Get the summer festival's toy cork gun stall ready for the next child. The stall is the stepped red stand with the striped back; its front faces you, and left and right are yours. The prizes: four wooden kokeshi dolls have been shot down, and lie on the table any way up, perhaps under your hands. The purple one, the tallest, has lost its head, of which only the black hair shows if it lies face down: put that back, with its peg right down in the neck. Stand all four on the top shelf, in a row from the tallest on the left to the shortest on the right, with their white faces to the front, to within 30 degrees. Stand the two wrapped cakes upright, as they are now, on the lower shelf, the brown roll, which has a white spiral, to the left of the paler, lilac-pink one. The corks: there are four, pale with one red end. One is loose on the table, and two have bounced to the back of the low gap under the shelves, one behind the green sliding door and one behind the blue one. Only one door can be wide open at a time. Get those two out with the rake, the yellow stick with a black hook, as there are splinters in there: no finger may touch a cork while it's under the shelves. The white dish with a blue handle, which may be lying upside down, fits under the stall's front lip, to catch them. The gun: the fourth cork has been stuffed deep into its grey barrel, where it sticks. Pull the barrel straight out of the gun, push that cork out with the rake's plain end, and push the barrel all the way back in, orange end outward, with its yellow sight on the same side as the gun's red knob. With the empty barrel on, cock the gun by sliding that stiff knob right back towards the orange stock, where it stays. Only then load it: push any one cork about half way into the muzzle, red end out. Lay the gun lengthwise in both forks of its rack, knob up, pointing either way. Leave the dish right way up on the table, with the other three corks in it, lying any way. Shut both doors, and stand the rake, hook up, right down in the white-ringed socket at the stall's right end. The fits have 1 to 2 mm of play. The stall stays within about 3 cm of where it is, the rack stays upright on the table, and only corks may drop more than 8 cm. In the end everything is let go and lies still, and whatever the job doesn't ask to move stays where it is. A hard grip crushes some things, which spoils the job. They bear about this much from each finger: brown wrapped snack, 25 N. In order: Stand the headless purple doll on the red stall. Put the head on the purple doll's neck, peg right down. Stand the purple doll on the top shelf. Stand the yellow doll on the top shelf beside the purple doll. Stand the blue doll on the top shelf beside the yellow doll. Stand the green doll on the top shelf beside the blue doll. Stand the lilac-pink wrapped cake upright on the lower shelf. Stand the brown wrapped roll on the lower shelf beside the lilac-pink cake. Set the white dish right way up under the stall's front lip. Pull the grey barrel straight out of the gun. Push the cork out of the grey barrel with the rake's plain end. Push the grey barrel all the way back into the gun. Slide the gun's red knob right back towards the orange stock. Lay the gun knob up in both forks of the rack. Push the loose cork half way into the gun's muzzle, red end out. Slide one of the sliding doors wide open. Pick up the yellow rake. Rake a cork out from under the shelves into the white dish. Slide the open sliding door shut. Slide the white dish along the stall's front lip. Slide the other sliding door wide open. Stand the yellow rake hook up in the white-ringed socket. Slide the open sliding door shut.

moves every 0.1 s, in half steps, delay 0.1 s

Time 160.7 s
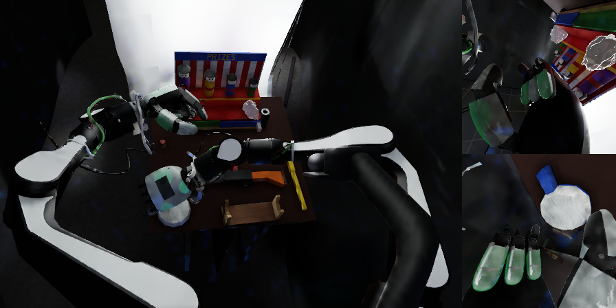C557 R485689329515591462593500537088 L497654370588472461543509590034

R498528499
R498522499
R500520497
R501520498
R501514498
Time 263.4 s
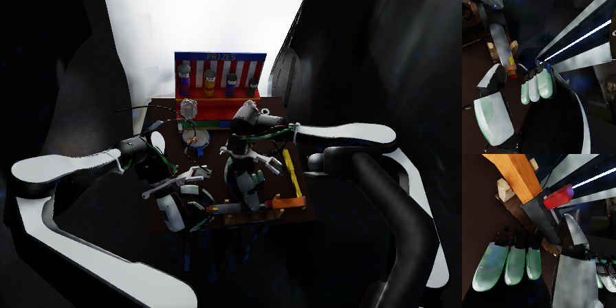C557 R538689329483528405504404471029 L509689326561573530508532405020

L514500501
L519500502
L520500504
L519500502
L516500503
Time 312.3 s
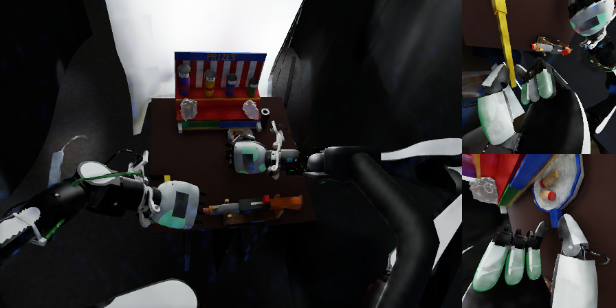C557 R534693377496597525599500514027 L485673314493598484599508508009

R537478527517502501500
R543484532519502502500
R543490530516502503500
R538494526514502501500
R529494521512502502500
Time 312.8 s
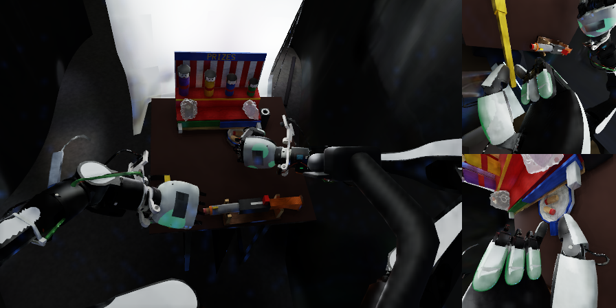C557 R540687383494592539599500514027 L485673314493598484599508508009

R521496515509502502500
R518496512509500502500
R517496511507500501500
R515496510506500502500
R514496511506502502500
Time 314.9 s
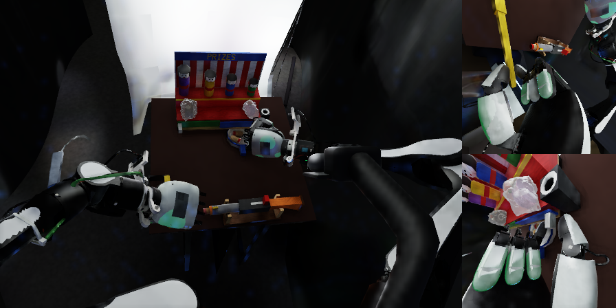C557 R547690397496587550599498511027 L485673314493598484599508508009

R415500485
R432500486
R430500485
R426500486
R436500487
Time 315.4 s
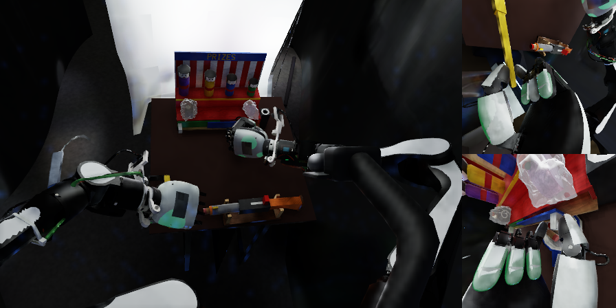C557 R533690396496587550599498511027 L485673314493598484599508508009

R437500485
R444500486
R446500487
R455500489
R461500491
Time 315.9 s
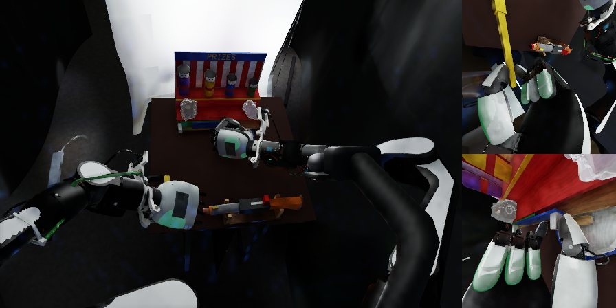C557 R522690394495587550599499512027 L485673314493598484599508508009

R468500492
R471500492
R474500494
R474498494
R477500494
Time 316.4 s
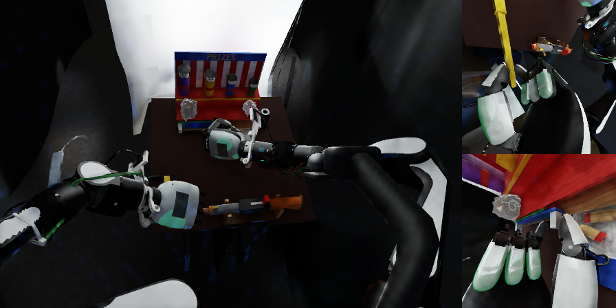C557 R517690393495587549599499512027 L485673314493598484599508508009

R477500494
R482500493
R485498493
R488496496
R488496496
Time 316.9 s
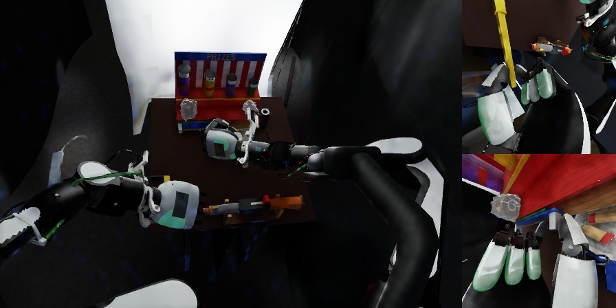C557 R516691393496587549599498511028 L485673314493598484599508508009

R488496496
R488496496
R491496495
R491496495
R493498497
R493498497
R501494493
R509492489
R517484470
R524480458
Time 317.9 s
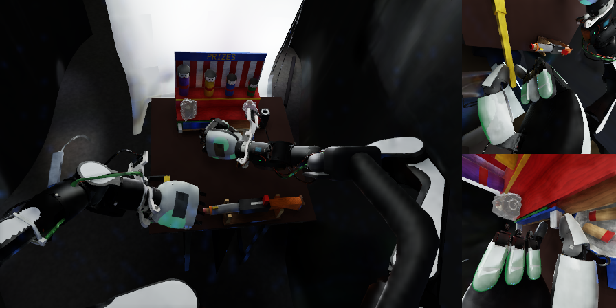C557 R515690392496587549599499512029 L485673314493598484599508508009

R524484458496500502500
R528490471494504501500
R532500490482514509500
R534510499471522517500
R532514502460530527500
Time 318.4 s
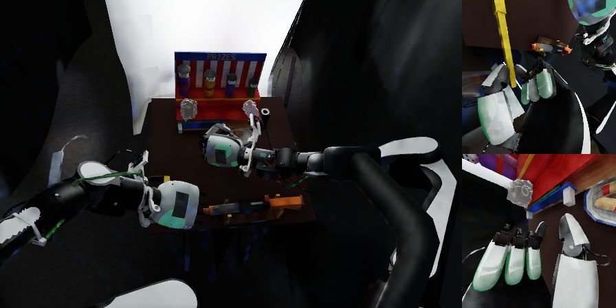C557 R515685382488589543599509510029 L485673314493598484599508508009

R529514503454534532500
R526514500451538535500
R526514500451538535500
R525514497451540535500
R527514499452540533500
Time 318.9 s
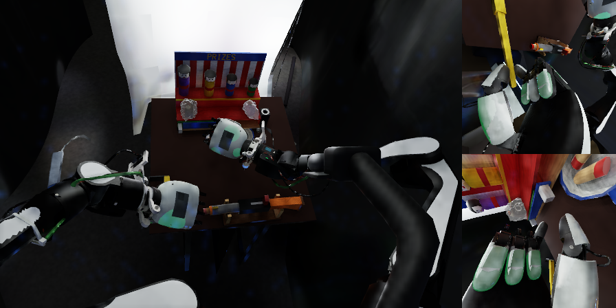C557 R517687381466593512590536474029 L485673314493598484599508508009

R525514497454542535500
R525514497455542533500
R524516496456542532500
R522516495456542532500
R520512498465534524500
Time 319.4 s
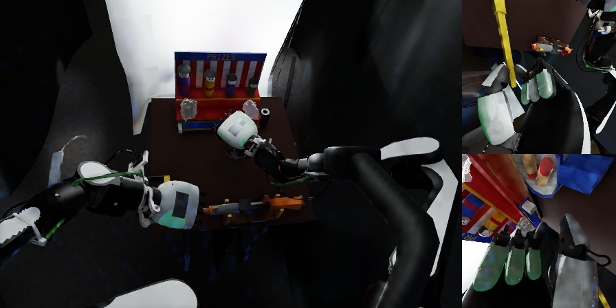C557 R519689380439579494560541431029 L485673314493598484599508508009

R517510498476524514500
R513506500488512506500
R512504502494506501500
R510504503
R510504503
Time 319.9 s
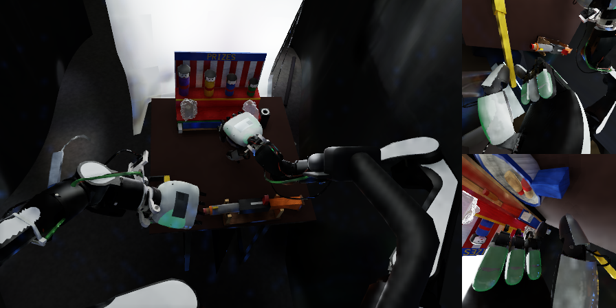C557 R521691378430571492545535418029 L485673314493598484599508508009

R510504503
R513504503
R512504504
R509504502
R506502502
hold
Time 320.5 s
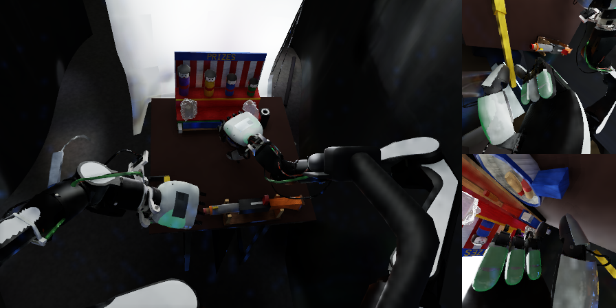C557 R521691379430571492545535418029 L485673314493598484599508508009

hold
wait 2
R508488499501500506500 L515500517507500498496
R517474498500500510500 L526500534513500497496
R546458501501502518500 L557502559517498495496
R569448504498506524500 L584504581519498492496
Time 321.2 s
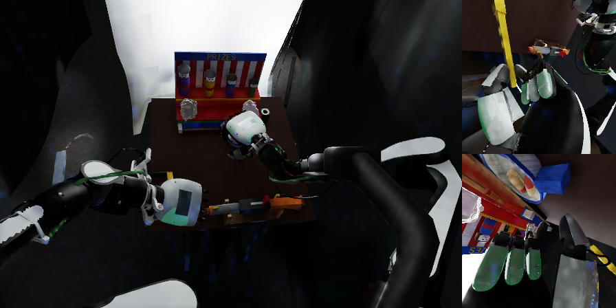C557 R522688378426567490544536418029 L487673318494599488599507509009

R600460514501512521500 L613502584512500492496
R616474522499516520500 L629500573502502491496
R625490524502516517500 L642492569500506490496
R625498527503514513500 L649490564500508490496
R621496529504510511500 L649494561508510493496
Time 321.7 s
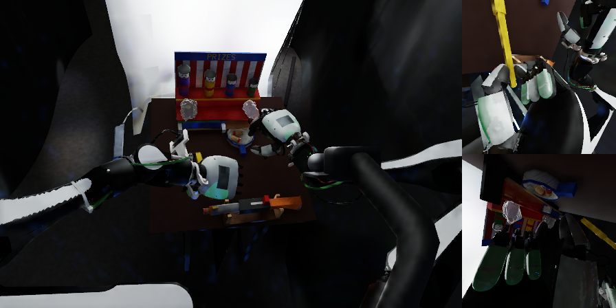C557 R541681379412548494528541413029 L509674335498600491599503514009

R620492530505508509500 L647500560514512496496
R616484532505502507500 L642518553523518498496
R608478531505498504500 L637534550531524500496
R587478529506498499500 L608542531528520500496
R566480523504498498500 L581542514520516501496
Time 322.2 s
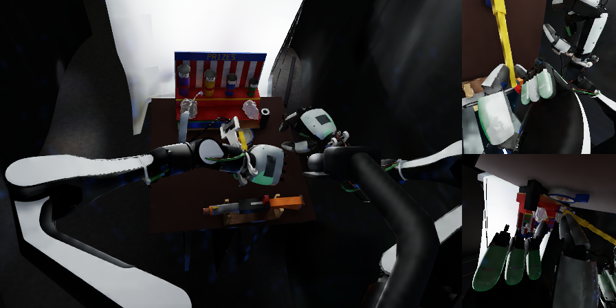C557 R565678384408538495522543413029 L537677351499599510600500505009

R534488512 L543526501507508501496
R515496507 L520510498
L506502499
hold
hold
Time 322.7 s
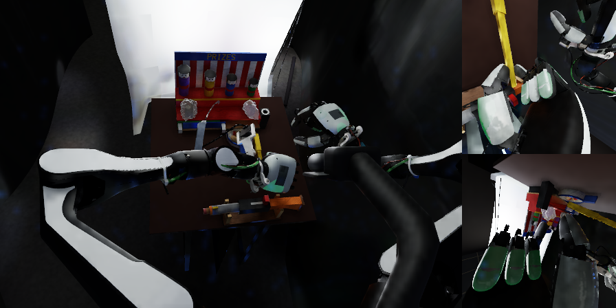C557 R572676387408539496523545414029 L545682351499599515600501500009

R498502496
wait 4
L502500504503500500496
L502500507
L501500511506500499496
L501502514507500501496
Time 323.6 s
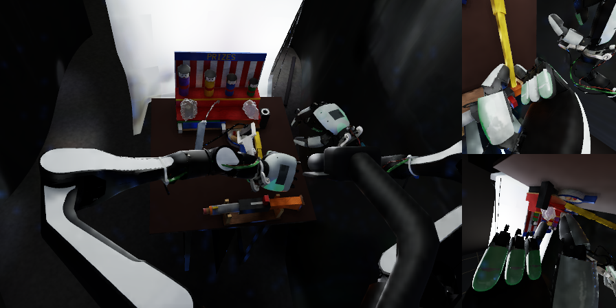C557 R572676387408539496523545414029 L545681353499598517600501500009

L501502511
L501504511504500501496
L503504513
L501504511503500500496
L501504511
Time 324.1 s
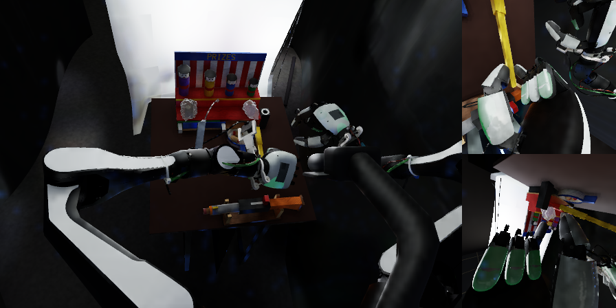C557 R572676387408539496523545414029 L545681356499598522600501500009

L501506511500498500496
L501506511
L504506511
L503506513500498500496
L502506510
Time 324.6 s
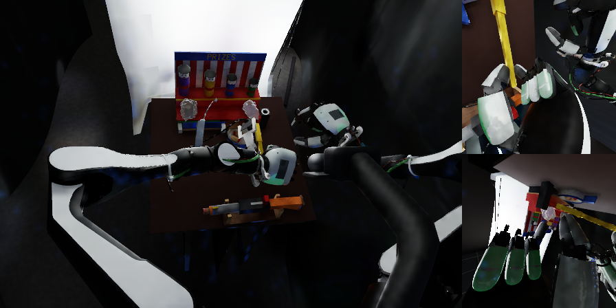C557 R572676387408539496523545414029 L546682359499597522600501501009

L502508510499498502496
L502510510
L504508508502498501496
L503512505
L503514505
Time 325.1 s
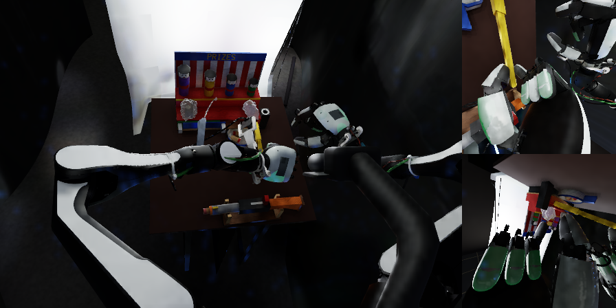C557 R572676387408539496523545414029 L546684361498597523600501503009

L503514505
L502512507500498500496
L502510510
L502508507500498500496
L500506510502498501496
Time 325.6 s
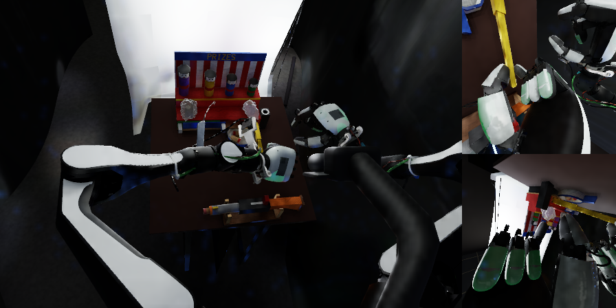C557 R572676387408539496523545414029 L547686363498597524600501504009

L500506510
L500504510503498500496
L500504513
L500504513
L500504513
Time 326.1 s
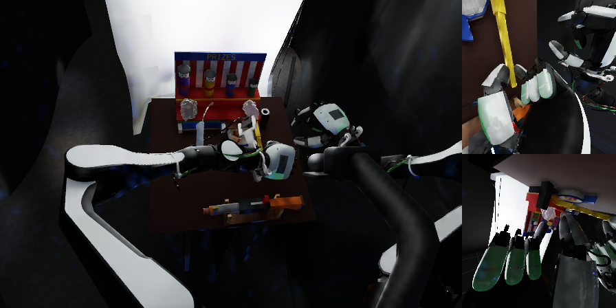C557 R572676387408539496523545414029 L546687366497597525600501506009

L501502508502498501496
L501502506
hold
hold
hold
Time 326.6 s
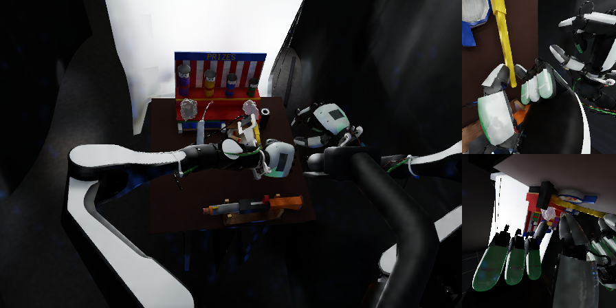C557 R572676387408539496523545414029 L546687368496597526600502507009

hold
L502502507500502500496
L502504517503504500496
L499508533504506501496
L500510541504506501496
L499510548504506501496
L501510550504504501496
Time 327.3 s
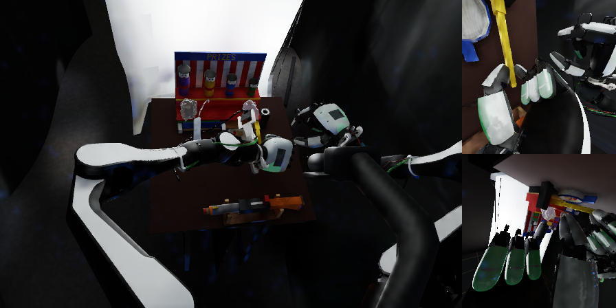C557 R572676387408539496523545414029 L546689375497596529600502503009

L501506547
L502502545503502500496
L502502545
L501502547
L502500545
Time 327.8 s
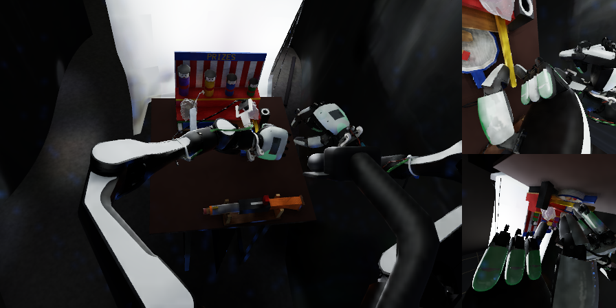C557 R572676387408539496523545414029 L545690386497595531600503502009

L500500544503502500496
L502500535
L503500525
L500498513
L499498504
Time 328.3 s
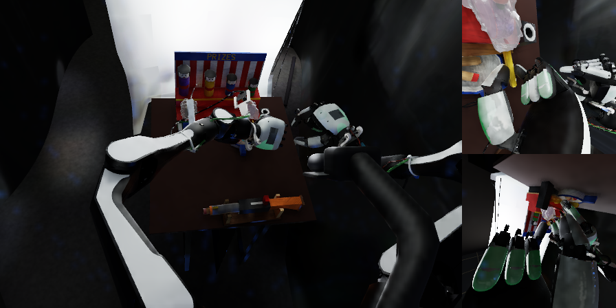C557 R572676387408539496523545414029 L544691394497595532600503502009

L486498499501498498496
L473498496501496498496
L458500494500492500496
L451500497500492503496
L453500498502494501496
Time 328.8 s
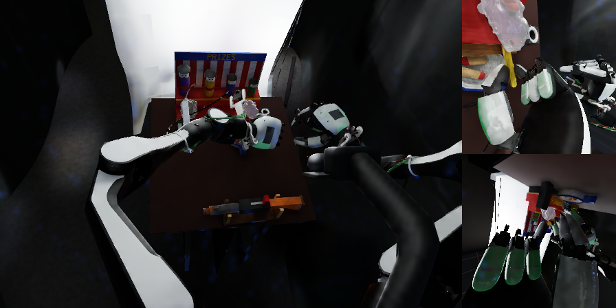C557 R572676387408539496523545414029 L540690394498595532600501504009

L457498499500494500496
L470500499
L483500499
L496500489
L504500480
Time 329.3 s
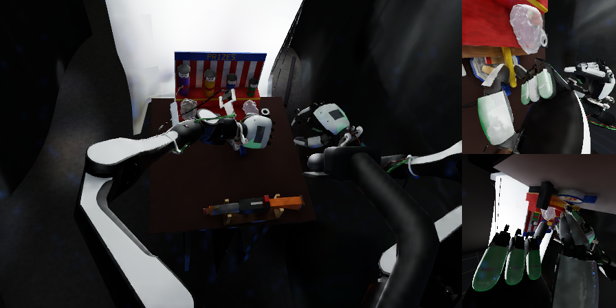C557 R572676387408539496523545414029 L534690393496594533600502507009

L509500466500498500496
L509500461
L508498458
L506498458
L504496460497500500496
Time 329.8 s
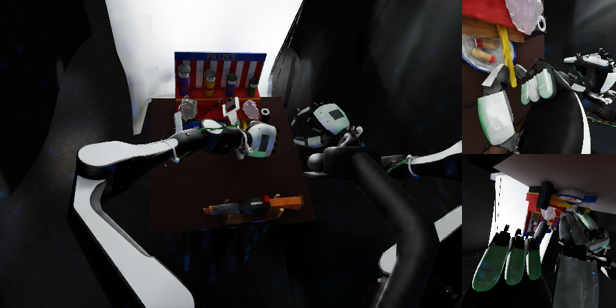C557 R572676387408539496523545414029 L537690385496595532600501508009

L504494460
L504492460497500500496
L506492458497500500496
L506492458497500500496
L506490461496500499496
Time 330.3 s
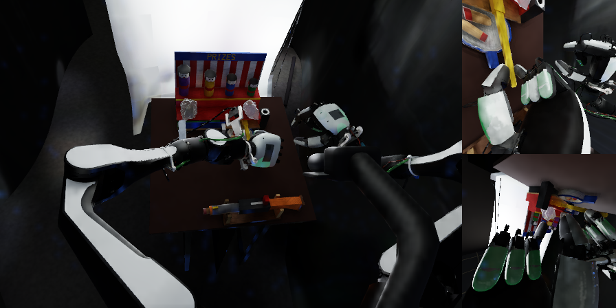C557 R572676387408539496523545414029 L539689376496596529600501508009

L505492463
L503492464497500500496
L502492468
L502490476499502502496
L499492479
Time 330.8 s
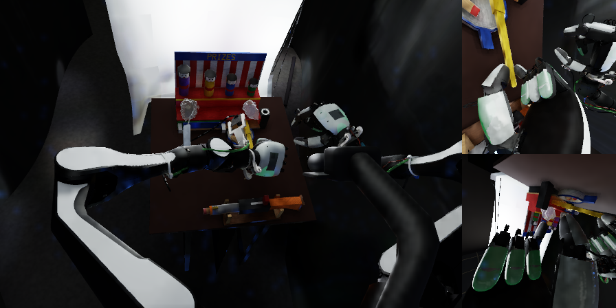C557 R572676387408539496523545414029 L540688367496597525600502508009

L498492480498502499496
L498490480
L498492483
L499494489500502500496
L499494489
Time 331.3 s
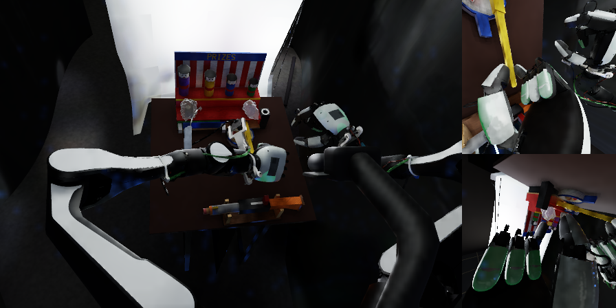C557 R572676387408539496523545414029 L540686363497597524600501507009

L497494487497500500496
L499494489
L499492492
L499494492
L498496496
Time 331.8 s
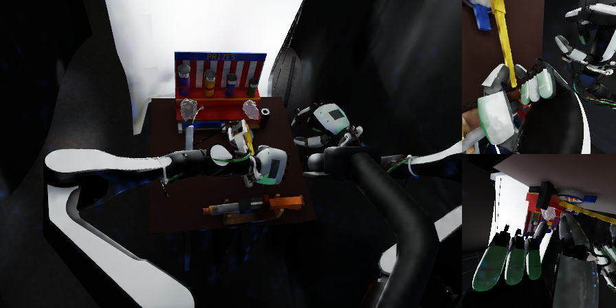C557 R572676387408539496523545414029 L540686360497598522600502507009

hold
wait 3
L500496497500502500496
L498494493
L499490486
L498486480500504500496
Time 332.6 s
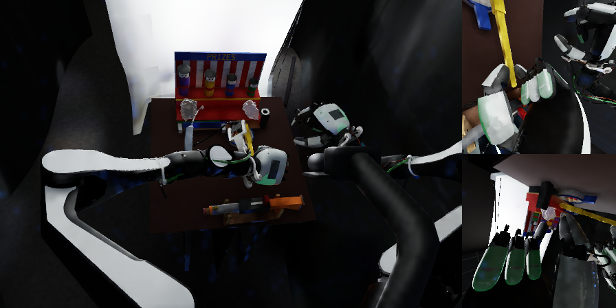C557 R572676387408539496523545414029 L540685359497597522600502507009

L497480472500508500496
L494476467500508500496
R489496494498496499500 L489476466
R482492488498492499500 L487478469
R459484472497482495500 L459476472495490496496
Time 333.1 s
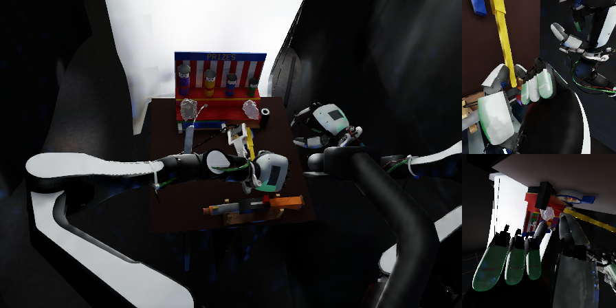C557 R571677385408540494525544414029 L539681352498598521600501503009

R442472463495474491500 L432474473489478494496
R427468459498468490500 L400472471484480497496
R425468462500468490500 L386472466483488502496
R427476472502474491500 L398480477488516511496
R431482480503478493500 L417488484495542516496
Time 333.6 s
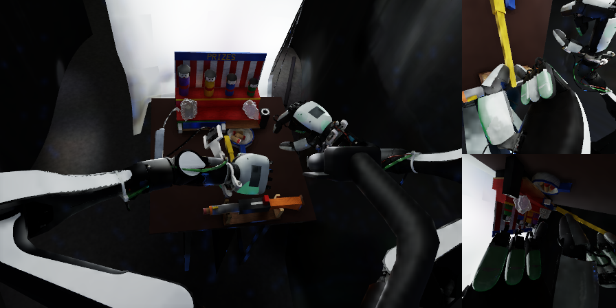C557 R556672376416546472548539421029 L524675343499600510600500509009

R429492486503478493500 L440496501502560517496
R422496488503476493500 L453502511506566518496
R408502490505474491500 L460510524512566517496
R397504494508474491500 L470512530517566517496
R409504495506478492500 L478520544526560516496
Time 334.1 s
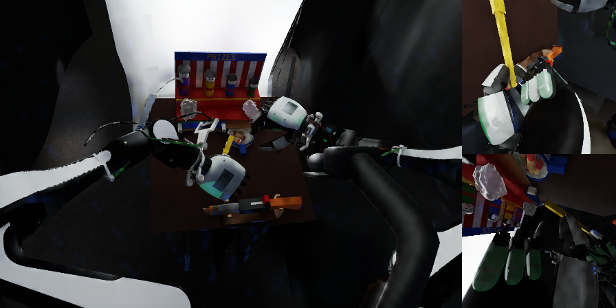C557 R539671373427554458565537434029 L511675344491598520590517460009

R423502497505484494500 L483524553534556515496
R457502499504492495500 L491524546528540513496
R480500499 L497522536521526509496
R493500499 L502512517510512503496
L502506504
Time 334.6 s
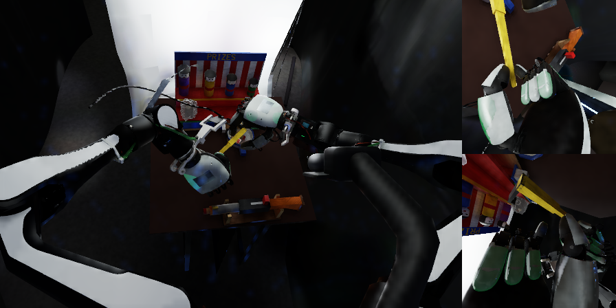C557 R527671372433557453572536441029 L507679355492588546569538438009

hold
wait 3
R497508507
R493518512
R488526511498500499500
R485526506
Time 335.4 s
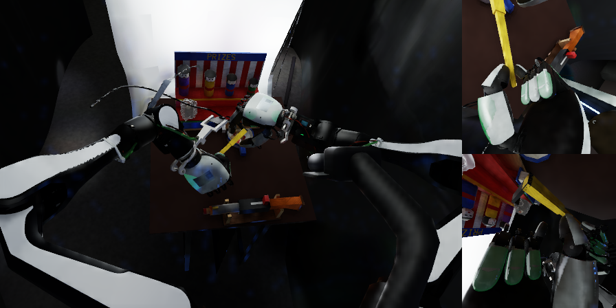C557 R526672375432558454572537440029 L507680355493588546568538438009

R486526501
R489522501
R492518501
R494512501
R494512501
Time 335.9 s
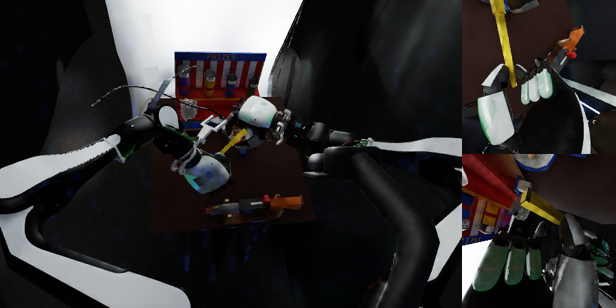C557 R524677376433558454572536440029 L507680355493588546568538438009

R494514501
R493516499
R494512498
R495506496
R498502496
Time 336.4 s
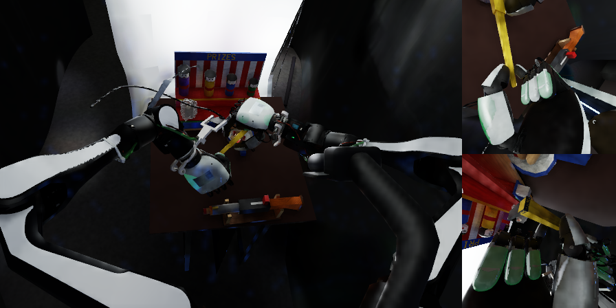C557 R523679376433558454572536440029 L507680355493588546568538438009

hold
hold
R501502498498500499469
R500502500498500499469
R500500500500500500481
R500500500500498500490
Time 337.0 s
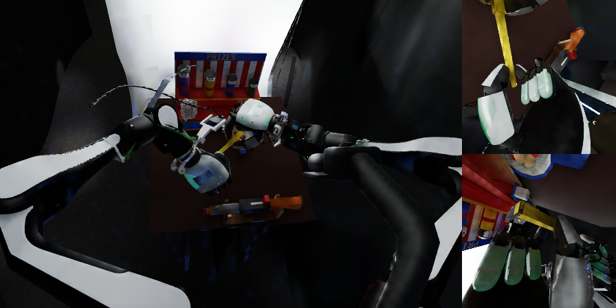C557 R523680376433558453572535440014 L507680356492588547569539438009

R498498499500498500490
R499498502502500501490
hold
hold
hold
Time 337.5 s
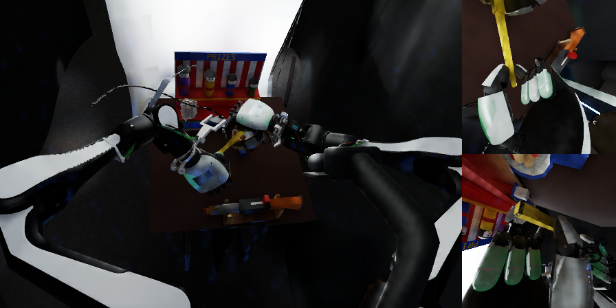C557 R523680376433558453572535440014 L507680356492588547568539438009

hold
L501500498500502500528
L501500498500500500528
L500500500500500500519
L500500503500500500513
L499500504500500500508
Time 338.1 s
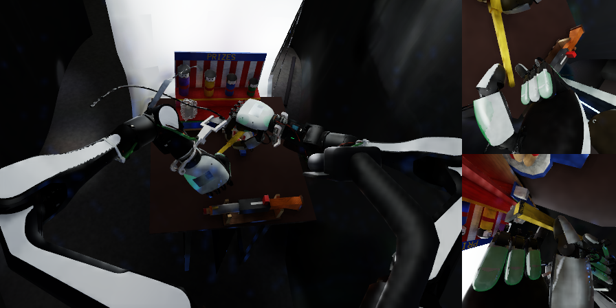C557 R523680376433558453572535441014 L507680355493588546568538437021

L500500503500500500506
L497500503500498500505
L499500502500498500505
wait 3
L503490497
L507480495
L512462492
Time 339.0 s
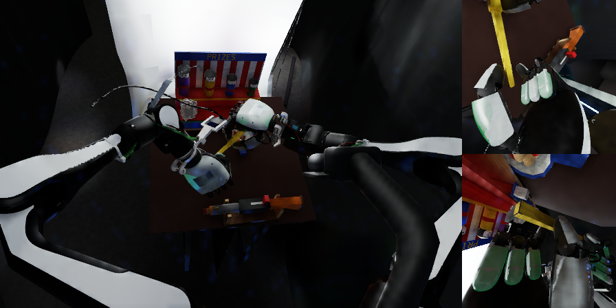C557 R523680376433558453572535441014 L507679355492589546568538437026

L517450488
R507492508511496496490 L518456494502500494500
R513484516522492492490 L516470500503498490500
R527462530544488487490 L513486519504488480500
R543444542561484482490 L515492533504478470500
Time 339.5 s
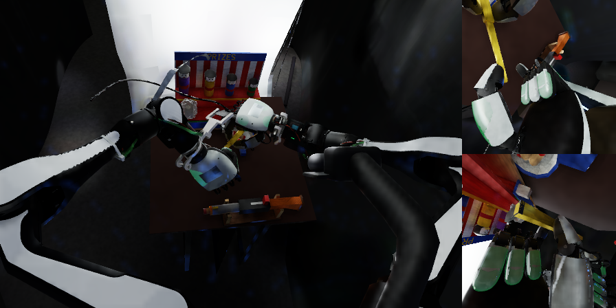C557 R524679377438565457576538448014 L512671354497589546571534438026

R561426549568484480490 L512498543505468465500
R572420548569482479490 L504504549505464468500
R586416546567482477490 L504508552505464471500
R597416545569484476490 L507510552504464473500
R602420546568484473490 L514514553503462477500
